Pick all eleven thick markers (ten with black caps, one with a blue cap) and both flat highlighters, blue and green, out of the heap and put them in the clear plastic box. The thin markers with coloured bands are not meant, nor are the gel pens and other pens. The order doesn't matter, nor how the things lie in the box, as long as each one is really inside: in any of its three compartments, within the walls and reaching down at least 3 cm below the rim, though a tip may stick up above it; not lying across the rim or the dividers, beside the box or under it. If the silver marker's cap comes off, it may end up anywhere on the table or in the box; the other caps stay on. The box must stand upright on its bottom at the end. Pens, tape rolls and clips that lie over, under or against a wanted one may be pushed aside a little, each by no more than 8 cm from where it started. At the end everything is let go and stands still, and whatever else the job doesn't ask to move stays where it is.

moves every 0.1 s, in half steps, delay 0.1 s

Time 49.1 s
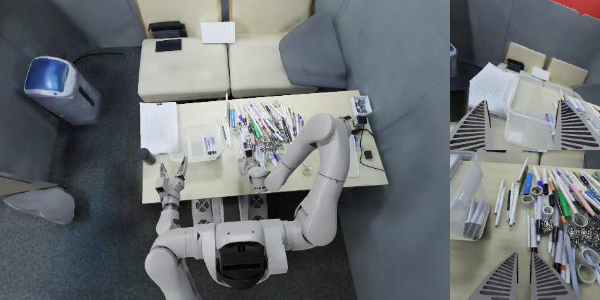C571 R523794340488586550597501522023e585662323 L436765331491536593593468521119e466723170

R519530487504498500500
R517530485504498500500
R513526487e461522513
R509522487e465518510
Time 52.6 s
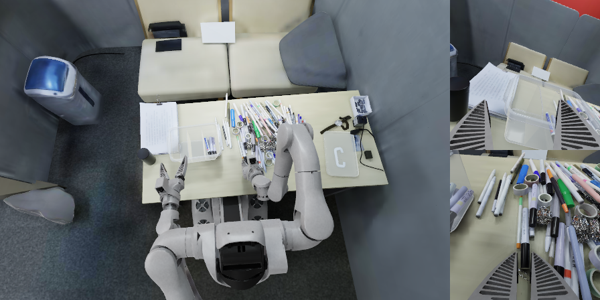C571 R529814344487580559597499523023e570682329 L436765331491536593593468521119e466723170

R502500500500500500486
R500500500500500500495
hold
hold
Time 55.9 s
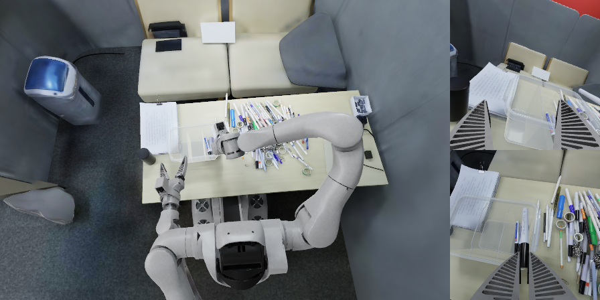C571 R489761349483593532595507531013e584655321 L436765331491536593593468521119e466723170

R467558510482508495500
R463572512480510495500
R472580504480508495500
R480582501482508497500
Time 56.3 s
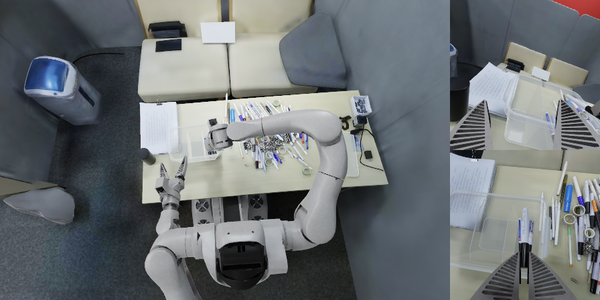C571 R483772352487597523597507525013e577669327 L436765331491536593593468521119e466723170

R488560497486506497500
R494556496488504497500
R494562496488504497500
R496560496488502497500
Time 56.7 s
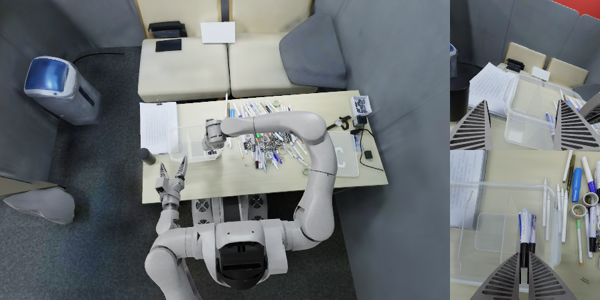C571 R480783352489598515598507520013e572679329 L436765331491536593593468521119e466723170

R498552494490500497500
R500532494494500500514
R502516494498500500511
R504508498500502500506
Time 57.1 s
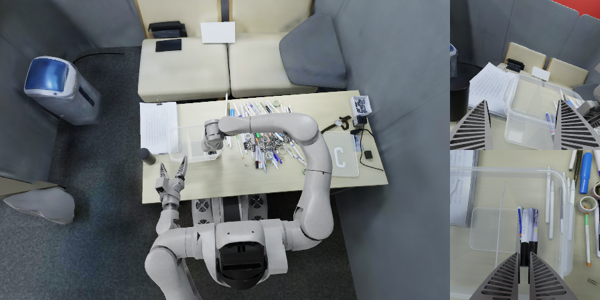C571 R480788351490599511598508520023e570684329 L436765331491536593593468521119e466723170

R504508500
R504506502
R504506502
R504468498510500501500
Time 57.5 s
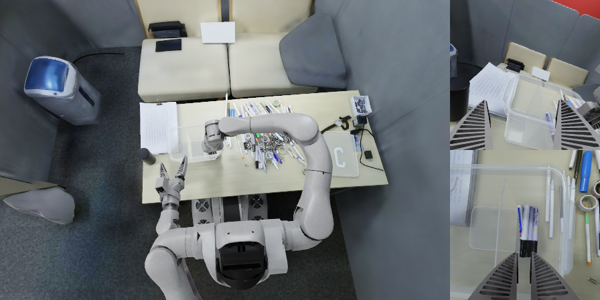C571 R480789351490599511598508520023e571682329 L436765331491536593593468521119e466723170

R506432494518500503500
R508404497524500504500
R508394501528500506500
R504432502518500503500
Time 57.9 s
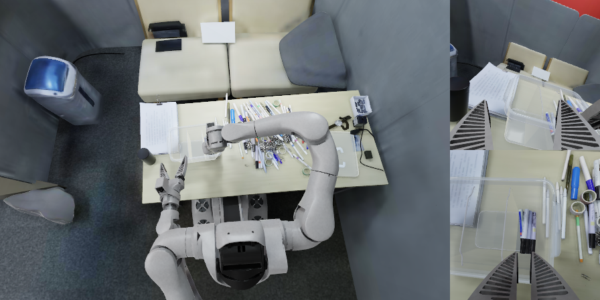C571 R482775348487596524597507521023e575674328 L436765331491536593593468521119e466723170

R502470506508500501500e502470494
R500492506
R500496500
hold
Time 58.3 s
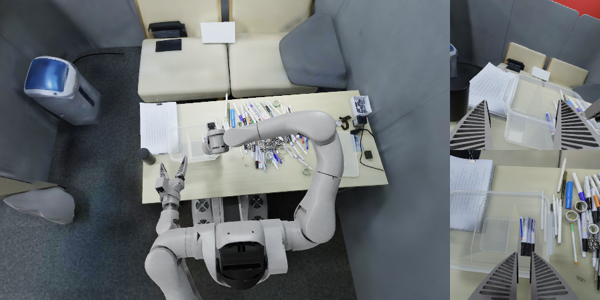C571 R482771349487595527597507522023e577668327 L436765331491536593593468521119e466723170

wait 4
R528494502506502500500
R554486504512502501500
R568488509516504501500
R569492511518504501500e550462477
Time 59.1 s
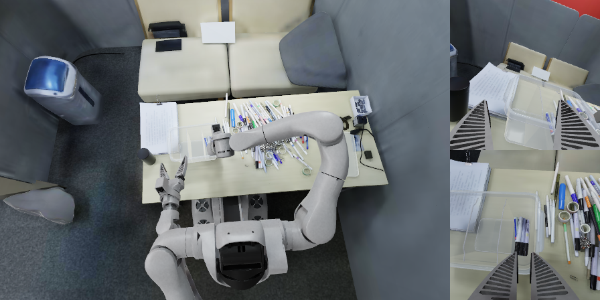C571 R491770349488593534598506521023e583665325 L436765331491536593593468521119e466723170

R570496509518504501500e544456475
R559506512518502501500
R553526512518502501500
R550538505516502501500
